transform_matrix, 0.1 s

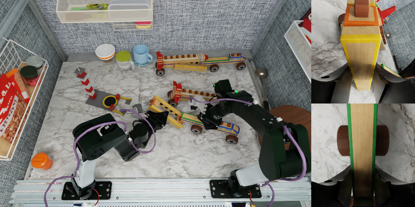R 269 -219 65, 12 42 -90, 93 -36 -4, 32. L 320 -19 81, 91 -41 -4, -21 -56 80, 32. Camera -117 3 859, 54 1 -84, -1 -100 -2
right matrix: 0.345 0.931 0.122 0.269 0.831 -0.363 0.421 -0.219 0.436 -0.044 -0.899 0.065; gripper: 0.032
left matrix: 0.352 -0.212 0.912 0.320 0.720 -0.560 -0.409 -0.019 0.598 0.801 -0.044 0.081; gripper: 0.032

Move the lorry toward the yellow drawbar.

right matrix: 0.296 0.941 0.163 0.276 0.811 -0.338 0.477 -0.204 0.504 -0.009 -0.864 0.077; gripper: 0.000
left matrix: 0.352 -0.212 0.912 0.320 0.721 -0.560 -0.408 -0.019 0.597 0.801 -0.044 0.082; gripper: 0.000
